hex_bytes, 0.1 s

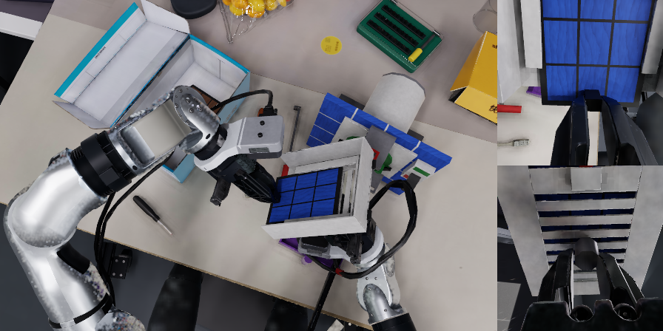R 110 576 114, -53 -75 39, -23 -32 -92, 18. L 30 587 129, 65 64 -40, -20 -36 -91, 11. Camera 807, 0 96 28, 100 0 0

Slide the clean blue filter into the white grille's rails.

7FB7FC7FE800800800FFF81F8008038078067FCFFF
